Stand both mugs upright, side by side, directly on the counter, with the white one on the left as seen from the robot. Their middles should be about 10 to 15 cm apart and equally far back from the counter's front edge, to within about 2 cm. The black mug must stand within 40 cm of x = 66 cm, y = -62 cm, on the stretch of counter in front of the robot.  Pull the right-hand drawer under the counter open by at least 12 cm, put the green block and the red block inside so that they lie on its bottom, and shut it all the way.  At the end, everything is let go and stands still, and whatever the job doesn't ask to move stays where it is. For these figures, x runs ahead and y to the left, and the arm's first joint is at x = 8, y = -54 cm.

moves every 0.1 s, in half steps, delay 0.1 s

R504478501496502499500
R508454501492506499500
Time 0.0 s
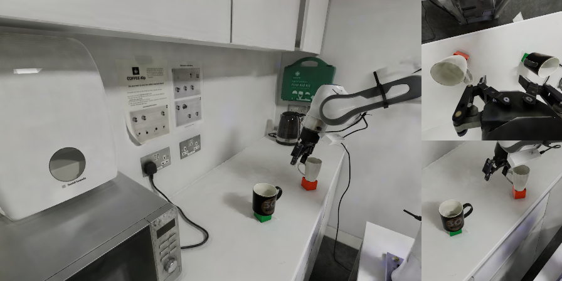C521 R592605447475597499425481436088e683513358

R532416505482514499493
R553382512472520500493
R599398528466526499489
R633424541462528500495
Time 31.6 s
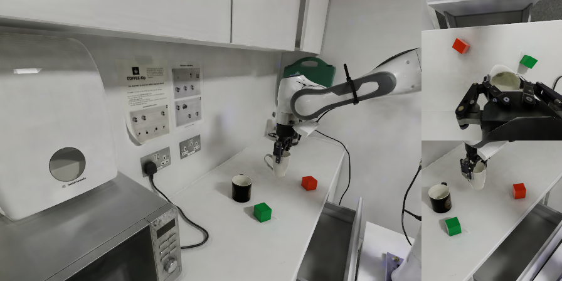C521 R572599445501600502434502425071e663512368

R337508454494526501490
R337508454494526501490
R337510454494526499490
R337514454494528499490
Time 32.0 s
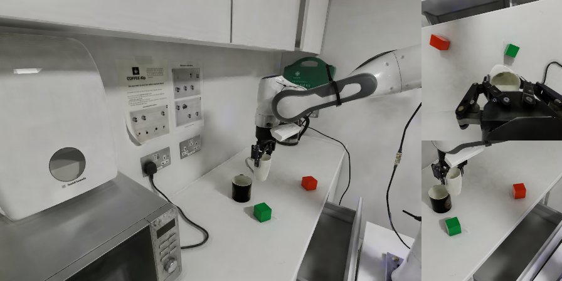C521 R549599436500600502426501433071e652515374

R336516458494528499490
R352540465496526497490
R369562473496522497490
R405592485496516497490
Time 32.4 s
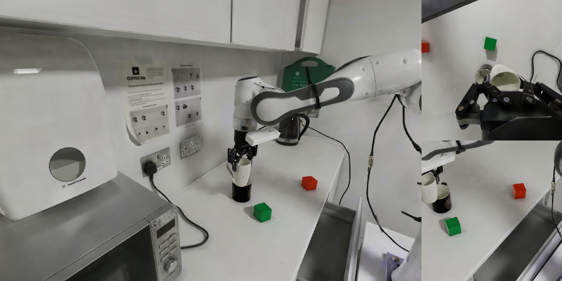C521 R528600428499600501418500442071e639520380

R434612496496512497490
R457612505498508500490
R470606511
R480588511
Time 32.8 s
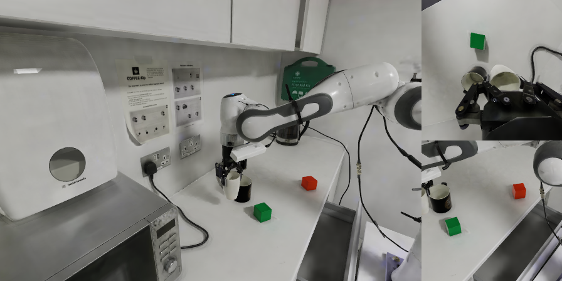C521 R519614425502600499416501446071e629526384

R489576508
R493562505
R495552503
R498546502
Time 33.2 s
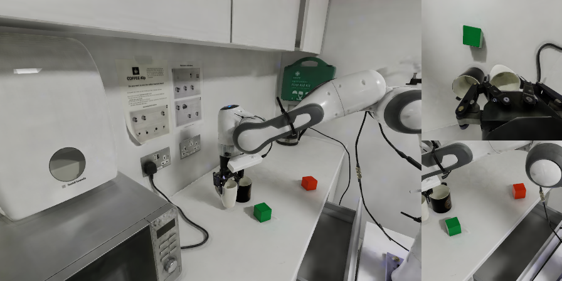C521 R518623426502600498416501446071e626529385

R498542502
R500534502
R499528504
R497522504
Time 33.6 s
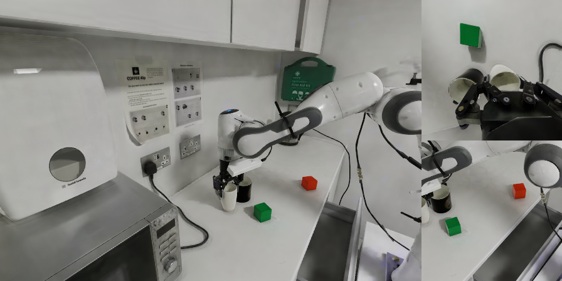C521 R518627426502600498416501446071e625529386

R497520504
R497520504
R497520504
R500518502
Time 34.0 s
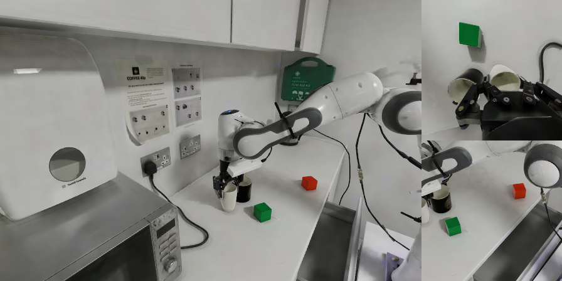C521 R517628426501600499416500446071e625529386

R500512502
R500506500
hold
hold
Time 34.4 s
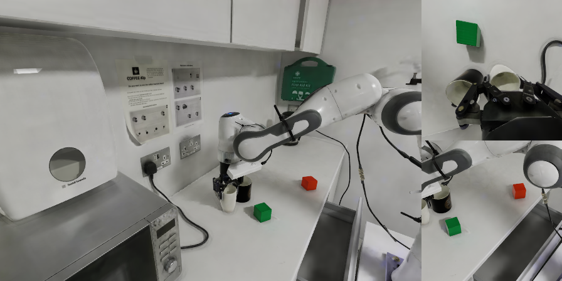C521 R517629427500600499415500447071e625529386

hold
R502500500500500498517
R502500500500500498517
R502498500500500498517
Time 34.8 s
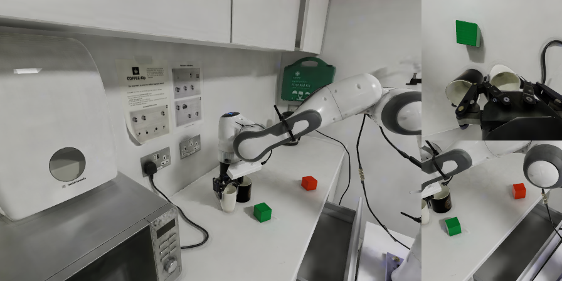C521 R517630427500600499415500447071e625529386

R502498500500500500512
R502480500
R502462500
R502434498
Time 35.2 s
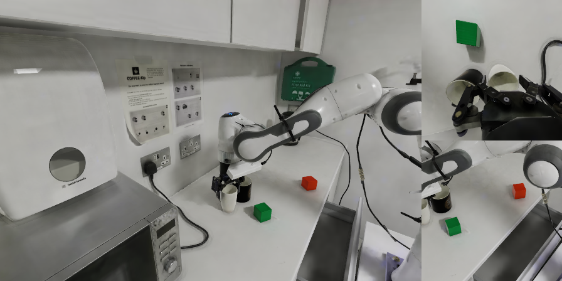C521 R517629427500600500415500447088e625529385

R504412499
R543398484499506496500
R579394472497514495500
R627436453497526495500
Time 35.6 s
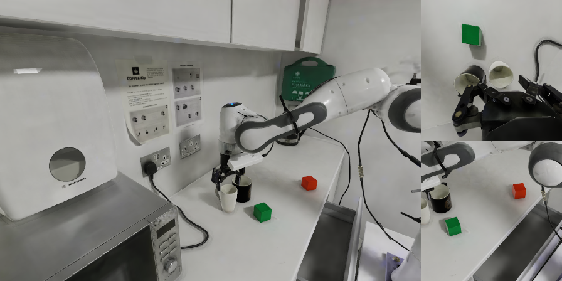C521 R518619427499600501414500449088e629526383

R665480439494534497500
R674544434494526497500
R662590436496516499500
R625604449496508501500
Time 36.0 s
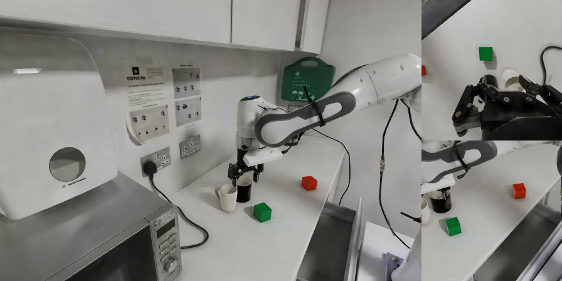C521 R536616422501600501408501460088e642518377

R594602458
R555562472
R529526482
R510498487
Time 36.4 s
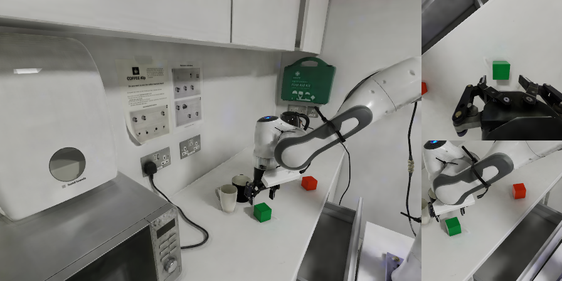C521 R550632417502600500407502462088e648515374

R502486490
R500486490
R502488490
R501492492
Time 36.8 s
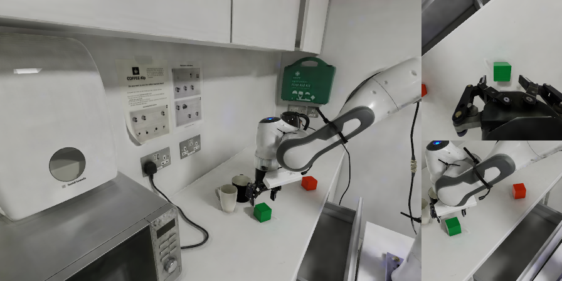C521 R550632417501600500407501463088e649515373

R503496494
hold
hold
hold
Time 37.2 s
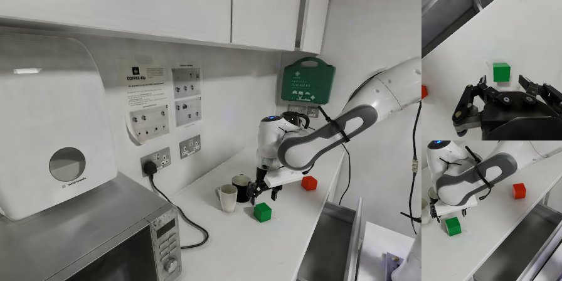C521 R550631416500600499407500464088e650515372

hold
hold
R496520501500498500490
R494540501500500500490
R494558501500500500492
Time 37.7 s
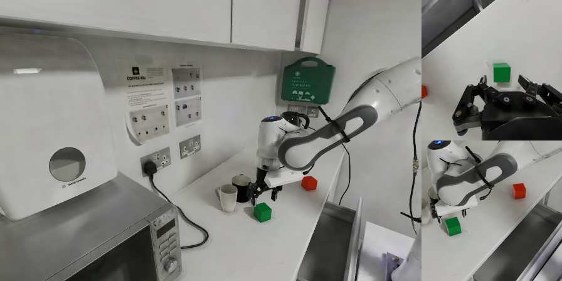C521 R551631415500600499407500463082e650515373

R494568501
R491556503
R491538505500502498460
R489520504500502498460
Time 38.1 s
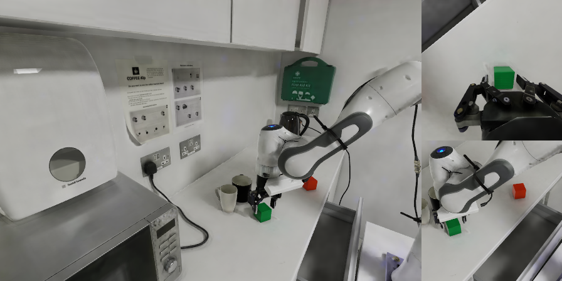C521 R551639415500600499407500463078e647516374

R489508506502502500460
R489504506502502500460
R489504506502502500460
R491506505502502500460
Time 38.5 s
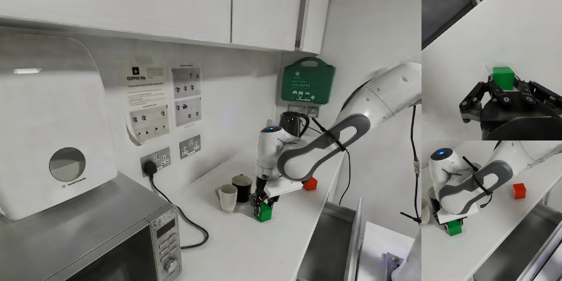C521 R551640415500600499407500463051e646516374

R491504505502502500460
R493504505500502498460
R493506505
R493506505
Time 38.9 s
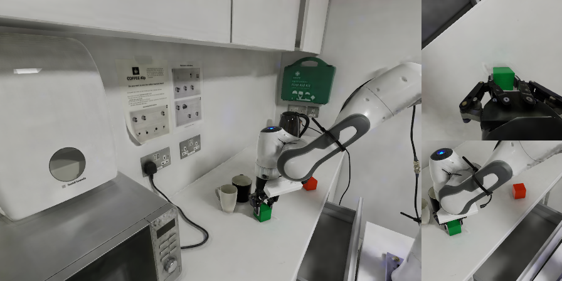C521 R551640415500600499407499463051e646516374

R497504504
R500504502
R504472499
R509438497
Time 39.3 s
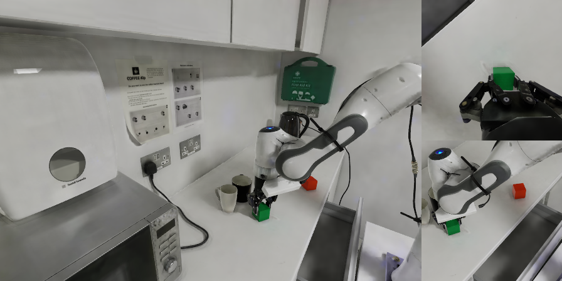C521 R549640416500600499407499464051e645516375

R510440498
R513446496
R517460495
R519472493
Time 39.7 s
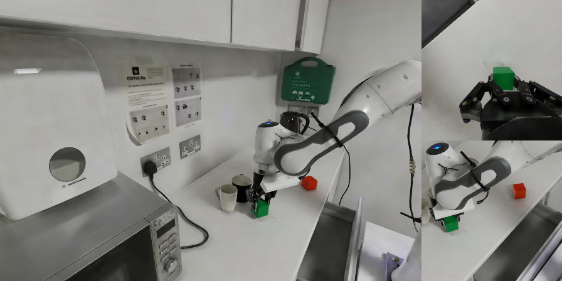C521 R548635416500600499407500464051e646516374

R519476493
R515478494
R511484496
R507492495
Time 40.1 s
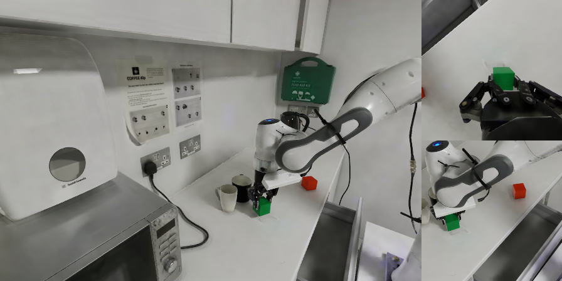C521 R550633416501600499407501464051e648516373

R505500497
R505506497
R502508498
R502506498
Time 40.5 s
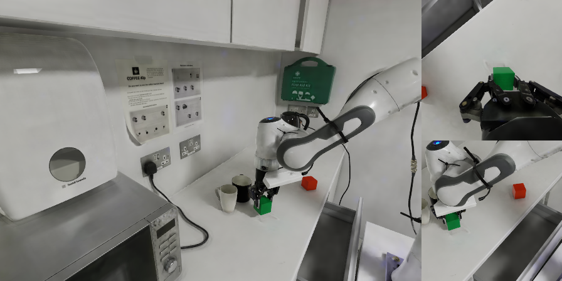C521 R550632415501600499407501464051e649515373

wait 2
R496500501
R496500501
R496500501
R496500501
R496500501
R496500501
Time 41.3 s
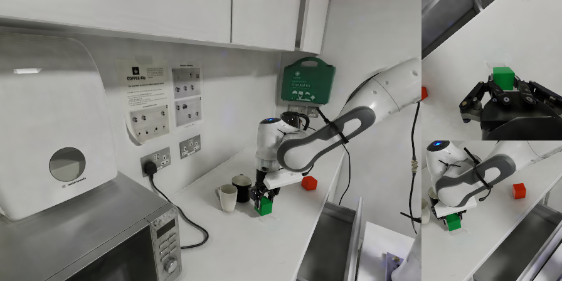C521 R551632415502600499407501464051e649515373

hold
hold
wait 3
R524496504500496500490
R545492509500492500490
